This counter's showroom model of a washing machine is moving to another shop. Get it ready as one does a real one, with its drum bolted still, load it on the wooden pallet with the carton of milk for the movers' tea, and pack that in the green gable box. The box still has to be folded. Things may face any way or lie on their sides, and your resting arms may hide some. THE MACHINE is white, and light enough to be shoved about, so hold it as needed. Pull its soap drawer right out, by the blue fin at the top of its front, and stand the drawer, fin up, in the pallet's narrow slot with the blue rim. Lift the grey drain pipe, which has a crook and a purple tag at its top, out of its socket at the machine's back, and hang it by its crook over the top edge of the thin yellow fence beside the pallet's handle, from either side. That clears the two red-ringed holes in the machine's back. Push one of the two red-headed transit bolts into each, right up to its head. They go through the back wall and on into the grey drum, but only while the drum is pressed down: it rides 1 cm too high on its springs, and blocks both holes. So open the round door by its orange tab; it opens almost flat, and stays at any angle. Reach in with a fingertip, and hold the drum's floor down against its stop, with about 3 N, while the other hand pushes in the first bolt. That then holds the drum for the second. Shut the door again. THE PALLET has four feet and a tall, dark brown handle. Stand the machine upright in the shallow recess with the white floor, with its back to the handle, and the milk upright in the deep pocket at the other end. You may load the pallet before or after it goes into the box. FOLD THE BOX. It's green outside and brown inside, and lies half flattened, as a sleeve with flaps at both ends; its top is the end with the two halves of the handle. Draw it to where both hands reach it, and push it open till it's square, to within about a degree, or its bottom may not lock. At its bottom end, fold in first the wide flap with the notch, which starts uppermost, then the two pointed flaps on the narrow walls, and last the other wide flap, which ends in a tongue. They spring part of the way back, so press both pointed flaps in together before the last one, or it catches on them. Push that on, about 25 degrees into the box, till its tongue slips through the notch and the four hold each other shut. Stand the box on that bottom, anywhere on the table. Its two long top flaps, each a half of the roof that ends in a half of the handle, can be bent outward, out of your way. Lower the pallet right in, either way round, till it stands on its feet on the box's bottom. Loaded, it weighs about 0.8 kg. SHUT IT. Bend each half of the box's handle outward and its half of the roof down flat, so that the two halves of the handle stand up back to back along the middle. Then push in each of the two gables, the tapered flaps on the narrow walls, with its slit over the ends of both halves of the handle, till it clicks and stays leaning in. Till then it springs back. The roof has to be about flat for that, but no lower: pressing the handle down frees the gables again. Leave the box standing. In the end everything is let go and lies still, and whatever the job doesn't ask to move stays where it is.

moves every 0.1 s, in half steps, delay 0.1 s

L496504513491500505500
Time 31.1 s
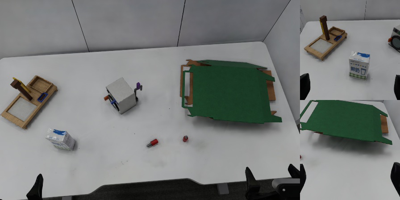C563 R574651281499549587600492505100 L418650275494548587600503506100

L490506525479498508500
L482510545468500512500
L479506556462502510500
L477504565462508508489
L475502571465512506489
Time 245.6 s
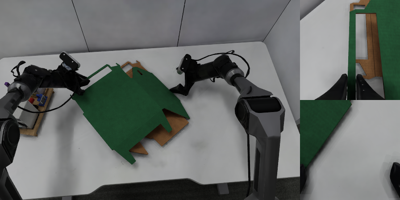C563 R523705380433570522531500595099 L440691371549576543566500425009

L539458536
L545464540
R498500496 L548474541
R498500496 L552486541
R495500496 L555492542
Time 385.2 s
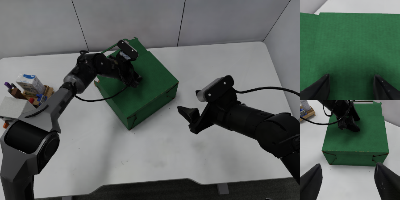C563 R523627317439556556571507570061 L486678369545580539563501423050

R497396441511454499500 L501490502
R497426450510460497500 L501492502
R495450460507468496500 L501490502
R496480475503480496500 L501490502
R497496486499490498500 L503490501
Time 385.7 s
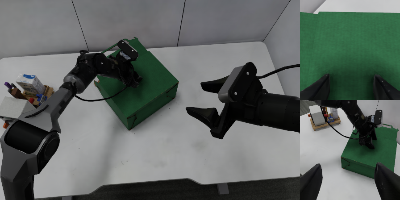C563 R523606307426551544550498586061 L486678369545581538563501422050

R499506494496496500500 L501490502
R500508496 L501490502
R500506496 L501490502
R500508496 L501490502
R499508494 L501490502
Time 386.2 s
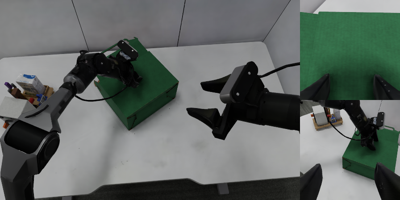C563 R523607308426551543550499587061 L486678369545581538563501422050

R497508495 L501490502
R497508495 L501490502
R499508494 L501490502
R499508494 L501492502
R499508494 L502492504
R497508495 L502492504
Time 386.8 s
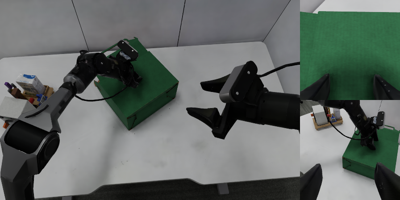C563 R523607308426551543550499587061 L486678368545581538563501422050

R499508494 L502490504
R500506496 L502492504
R498506496 L502492504
R498506496 L502492504
R498506496 L502492504
R498506496 L502492504
R498506496 L502492504
R498506496 L502492504
R498506496 L502492504
R499506498 L502492504
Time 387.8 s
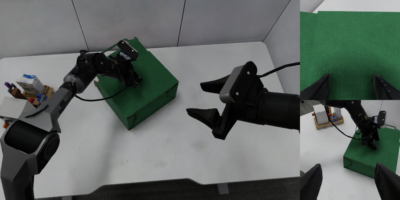C563 R523607307426552542549500587061 L486678368545581537563501422050

R499504498 L502494504
R499504498 L502494504
L502492504
L502494504
R500504500 L502494504
L502492504
L502494504
L502492504
L502492504
L502492504
L502492504
L502492504
L502494504
L501492502
L501490502
L501492502
L501492502
L501492502
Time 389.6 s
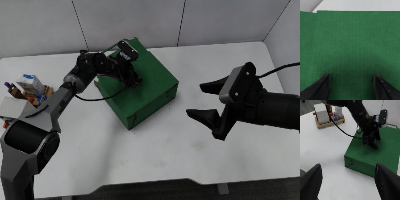C563 R523608307425552541549501587061 L486678368545581537562501422050

L501490502
L501490502
L501490502
L501490502
L502490504
L502490504
L502490504
L500490504
L500490504
